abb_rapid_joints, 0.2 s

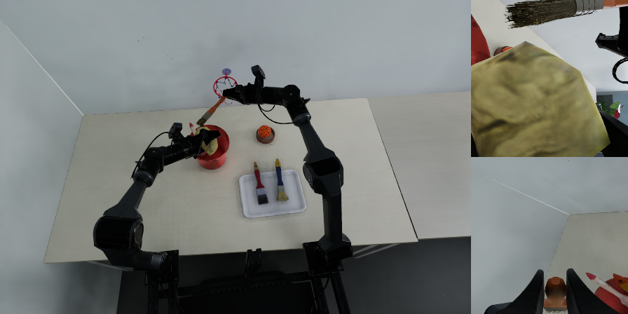R joints 9 129 -126 73 56 -16, 522 21 342, 34 91 -24, 36 -36 -86, 17. L joints -10 87 -58 -84 42 30, 384 90 260, 52 -75 -41, -1 -49 87, 85. Camera -118 12 1071, 47 -1 -88, -5 -100 -2
T_ROB_R: MoveAbsJ [8.9,129.0,-126.2,72.8,56.2,-16.5], vmax, fine, tool0;
T_ROB_R: g_MoveTo 16.5;
T_ROB_L: MoveAbsJ [-10.1,87.2,-58.0,-83.5,41.8,30.1], vmax, fine, tool0;
T_ROB_L: g_MoveTo 85.2;

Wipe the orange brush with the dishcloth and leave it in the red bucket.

T_ROB_R: MoveAbsJ [9.2,128.7,-125.6,72.9,55.7,-16.9], vmax, fine, tool0;
T_ROB_R: g_MoveTo 4.4;
T_ROB_L: MoveAbsJ [-9.9,87.2,-58.9,-82.4,43.1,28.9], vmax, fine, tool0;
T_ROB_L: g_MoveTo 70.3;
